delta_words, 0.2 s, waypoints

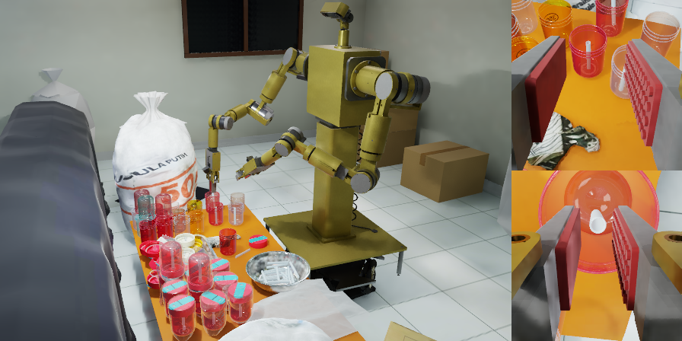R -216 865 2100, -4 100 -3, -48 1 88, 17. L -57 681 1793, -45 57 69, 84 0 54, 31. Camera 997, 0 34 94, 100 0 0

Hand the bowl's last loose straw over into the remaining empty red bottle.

R right 0 tipaway 0 open 23 L right 0 open 1
